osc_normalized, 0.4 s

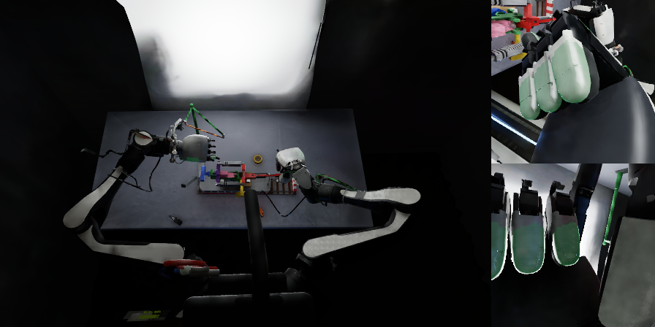R 370 -139 135, -2 61 -79, -100 -4 -1, 28, tips 30 94 69, 35 43 75, 15 70 -3, 30 67 -19, 44 66 -31. L 404 158 230, 34 -15 -93, -7 -99 13, 84, tips 2 -131 86, 3 -22 91, 16 -80 19, 36 -79 13, 54 -79 7. Camera -132 25 1203, 46 -3 -89, -1 -100 2

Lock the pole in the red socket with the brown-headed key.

[0.109, -0.462, 0.107, -0.519, -0.024, 0.012, 0.18, -0.001, 0.013, 0.003, -0.001, -0.014, 0.005, 0.000, 0.000, 0.000, 0.000, 0.000, 0.000, 0.000, 0.000, 0.000, 0.000, 0.000, 0.000, 0.000, 0.000, 0.000, -0.82, 0.000, 0.000, 0.000, 0.000, 0.000, 0.000, 0.000, 0.000, 0.000, 0.000, 0.000, 0.000, 0.000, 0.000, 0.000]
